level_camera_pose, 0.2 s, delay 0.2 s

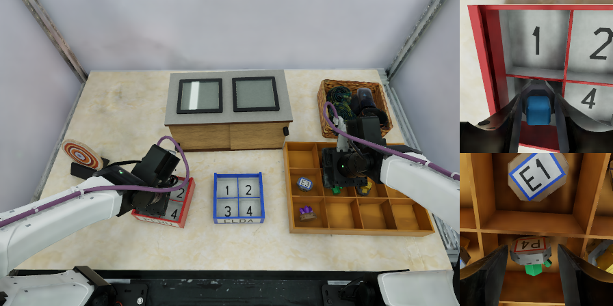R 281 676 298, -1 92 40, 100 0 4, 52. L -218 676 235, -12 91 40, 96 20 -17, 34. Camera 709, -2 87 50, 100 2 0
R570669325499592540600500504052 L445669309488591540596520483034

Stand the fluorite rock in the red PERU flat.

R570671325498592539600500504052 L444671308487592538596521482049
